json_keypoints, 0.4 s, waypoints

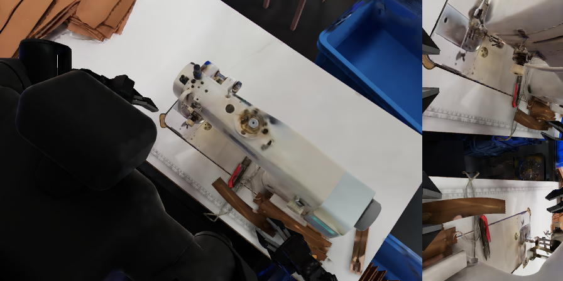R 176 -295 51, 16 82 -56, 98 -17 4, 31. L 217 123 73, 26 -69 -67, -93 -36 1, 40. Camera 49 -217 1093, 21 16 -97, 62 -79 0
{"right": {"points": [156.6, -392.9, 118.0, 150.7, -290.8, 50.3, 201.1, -299.4, 52.2]}, "left": {"points": [186.4, 206.4, 153.5, 189.0, 112.4, 73.2, 245.4, 133.9, 72.4]}}

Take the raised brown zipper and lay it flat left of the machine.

{"right": {"points": [149.7, -280.3, 124.4, 152.4, -178.6, 58.1, 189.1, -185.7, 59.3]}, "left": {"points": [190.8, 153.7, 173.2, 152.4, 68.5, 89.2, 226.5, 67.3, 89.4]}}
